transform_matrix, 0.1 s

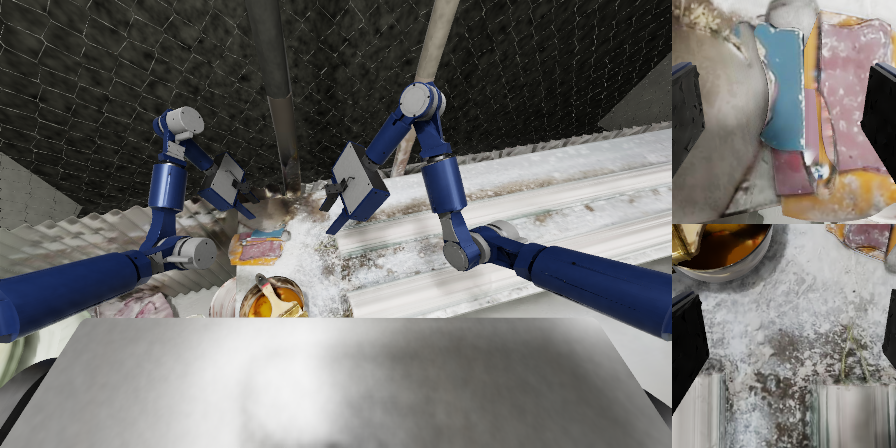R 443 19 291, -12 48 -87, 97 25 0, 66. L 585 284 163, 1 -34 -94, -100 -2 0, 60. Base. Camera 118 2 720, 58 0 -81, 0 -100 0
right matrix: -0.216 0.969 -0.122 0.443 0.841 0.248 0.482 0.019 0.497 0.001 -0.868 0.291; gripper: 0.066
left matrix: 0.016 -1.000 0.006 0.585 -0.941 -0.017 -0.338 0.284 0.338 0.000 -0.941 0.163; gripper: 0.060
base: 0.000 0.000 0.000

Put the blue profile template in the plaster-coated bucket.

right matrix: -0.216 0.969 -0.121 0.443 0.840 0.247 0.482 0.019 0.497 0.002 -0.868 0.291
left matrix: 0.021 -1.000 0.003 0.584 -0.943 -0.021 -0.333 0.284 0.333 0.004 -0.943 0.161
